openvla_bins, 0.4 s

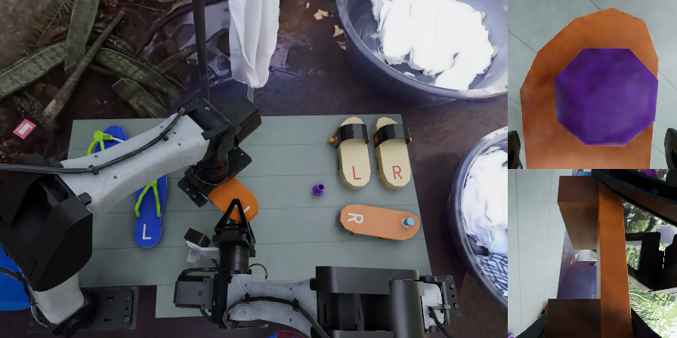R -34 85 683, 3 -85 53, -19 -53 -83, 34. L -78 31 708, -2 40 92, 70 -65 30, 96. Camera 883, 2 -31 -95

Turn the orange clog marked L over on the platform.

128 128 128 128 128 128 0 128 128 128 128 128 128 253
